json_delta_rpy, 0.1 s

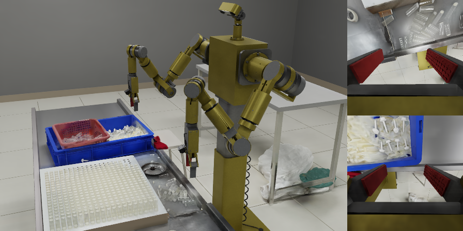R 434 -417 160, -2 -1 -100, 0 -100 1, 75. L 412 417 153, -1 -2 -100, -21 -98 2, 83. Camera 941 1679 894, -32 -88 -34, -94 34 0

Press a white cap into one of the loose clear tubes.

{"right": {"position": {"x": 19.4, "y": 12.7, "z": 3.7}, "rotation": {"roll": 0.0, "pitch": -0.4, "yaw": -0.1}, "grip": 0.68}, "left": {"position": {"x": 3.8, "y": -10.8, "z": -1.1}, "rotation": {"roll": -0.2, "pitch": -0.2, "yaw": -9.5}, "grip": 0.82}}
